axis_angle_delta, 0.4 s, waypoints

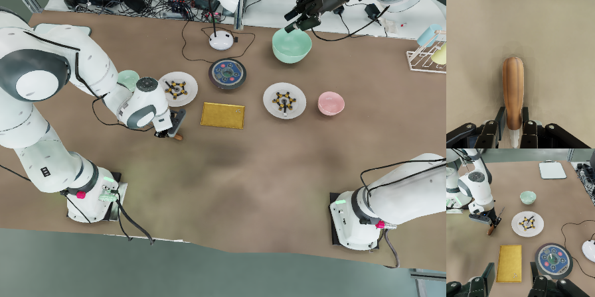R 454 -157 489, -2 70 -71, 100 2 0, 49. L 273 275 14, 0 -1 -100, -95 32 0, 24. Camera -230 -12 1044, 40 3 -92, 9 -100 1

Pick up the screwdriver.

right position: -1.3 2.6 -2.7; gripper: 4.8
left position: -0.1 0.1 1.2; rotation: -0.32 0.67 0.67 0.1; gripper: 0.0
